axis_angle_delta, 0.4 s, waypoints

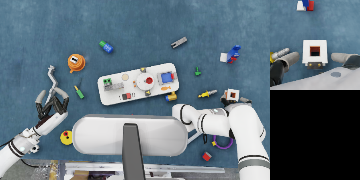R 337 -334 46, 70 -9 -71, -15 -99 -2, 57, tips -3 84 136, -15 132 153, -14 79 81, -30 80 71, -46 83 61. L 331 316 220, 94 21 -27, 21 -98 -2, 29, tips 0 90 125, 20 118 147, 18 80 82, 34 81 71, 54 79 71. Camera 199 41 1120, 15 0 -99, 1 -100 0

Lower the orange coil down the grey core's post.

right position: 0.7 -0.1 -1.6; rotation: -1.00 0.03 0.01 1.0; gripper: 5.6
left position: 0.0 0.0 0.0; gripper: 3.5; thumb: 0.0 0.1 -0.1; index: 0.0 0.0 0.0
